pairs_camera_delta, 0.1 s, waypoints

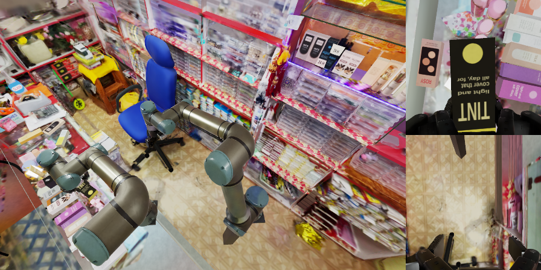R -263 57 1205, 1 63 78, -69 57 -45, 87. L -651 278 1069, -2 60 80, -53 67 -52, 53. Camera 1201, 3 -60 -80

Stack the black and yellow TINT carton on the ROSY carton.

R: rotation rx=+0.2 ry=+0.2 rz=-0.2 grip=+1 | L: position x=+23 y=-12 z=+10 rotation rx=-0.7 ry=+6.3 rz=+8.5 grip=-1
